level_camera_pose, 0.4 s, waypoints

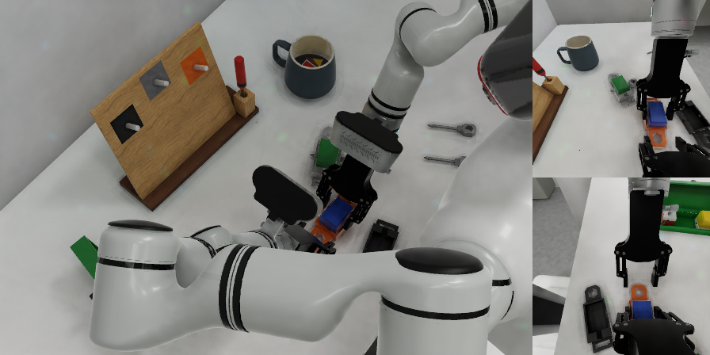R 111 1042 533, -29 89 -35, -77 0 64, 44. L 72 1035 485, 36 82 45, 78 0 -63, 48. Camera 1079, 0 87 50, 100 0 0
R528760383471589465423500564044 L518759371536582545578500437048

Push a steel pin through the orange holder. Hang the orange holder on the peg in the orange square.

R532754386473590466425502566032 L518759371536582545578500437047
